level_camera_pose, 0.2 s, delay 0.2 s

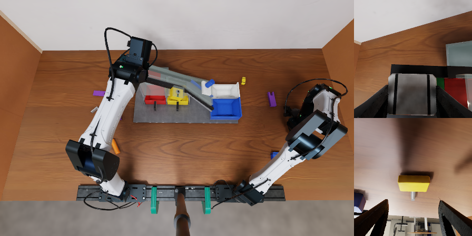R 554 846 206, 12 87 -48, 97 -1 24, 58. L -188 617 430, -36 68 64, 88 47 0, 51. Camera 891, -1 95 32, 100 1 0
R639711302512587452597499524058 L453654358464568564588547500051

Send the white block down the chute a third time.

R639711302512587452597499524059 L452657357463570561588548498010
